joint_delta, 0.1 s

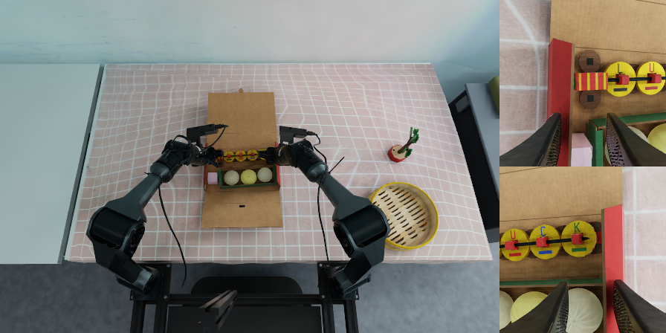R joints 24 105 -73 7 40 24, 383 -100 88, 30 22 -93, 0 -97 -23, 32. L joints -23 103 -71 -8 40 -22, 383 120 88, 31 -21 -93, 3 -97 23, 32. Camera 6 -21 1016, 35 0 -94, 0 -100 0

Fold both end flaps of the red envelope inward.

R519521509516458503501 L480522508483459500501
